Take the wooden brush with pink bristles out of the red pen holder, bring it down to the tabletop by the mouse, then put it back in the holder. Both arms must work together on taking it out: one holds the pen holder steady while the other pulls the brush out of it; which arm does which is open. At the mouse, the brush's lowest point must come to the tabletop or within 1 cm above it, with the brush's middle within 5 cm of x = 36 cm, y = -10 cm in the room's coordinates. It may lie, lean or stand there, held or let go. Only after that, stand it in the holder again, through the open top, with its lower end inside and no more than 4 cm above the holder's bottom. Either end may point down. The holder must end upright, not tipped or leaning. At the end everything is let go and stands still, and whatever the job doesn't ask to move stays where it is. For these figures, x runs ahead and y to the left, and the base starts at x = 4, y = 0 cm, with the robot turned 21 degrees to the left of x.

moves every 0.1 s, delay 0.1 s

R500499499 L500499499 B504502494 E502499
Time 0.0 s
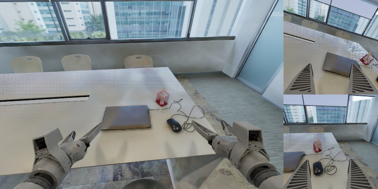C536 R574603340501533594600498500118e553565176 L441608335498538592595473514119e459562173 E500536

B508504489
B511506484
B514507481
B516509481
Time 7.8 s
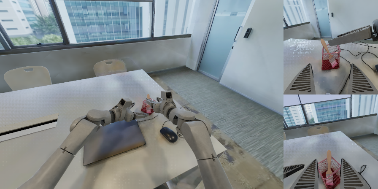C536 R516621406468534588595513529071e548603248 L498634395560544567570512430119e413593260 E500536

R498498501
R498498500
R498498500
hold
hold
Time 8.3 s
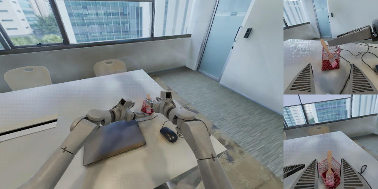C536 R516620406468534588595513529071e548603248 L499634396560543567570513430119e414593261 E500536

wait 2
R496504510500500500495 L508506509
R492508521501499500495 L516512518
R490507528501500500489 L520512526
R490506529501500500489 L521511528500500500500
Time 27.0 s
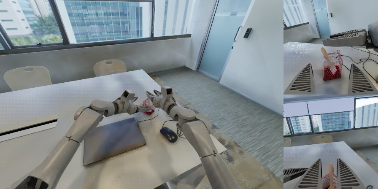C536 R514610413463519591593508536048e555604251 L503625401560544567569512429119e415592268 E500536

hold
hold
hold
hold
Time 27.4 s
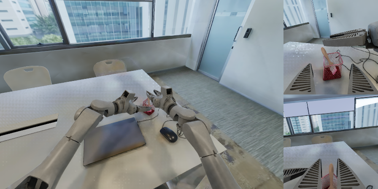C536 R514610413463519591593508536048e555604251 L503625401560544567569512429119e415592268 E500536

hold
hold
hold
hold
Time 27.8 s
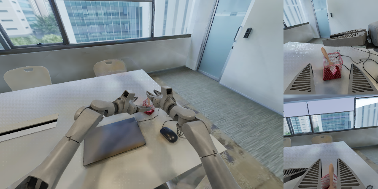C536 R514610413463519591593508536048e555604251 L503625401560544567569512429119e415592268 E500536

done
